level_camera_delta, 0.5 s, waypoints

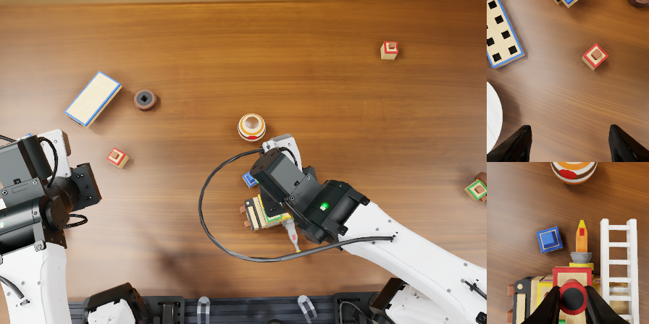R 65 771 210, -16 87 46, 96 2 29, 18. L -301 710 193, -15 87 47, 96 0 29, 52. Camera 903, 0 95 31, 100 0 0

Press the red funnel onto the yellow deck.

R508504493499500498487 L500500500500500500501
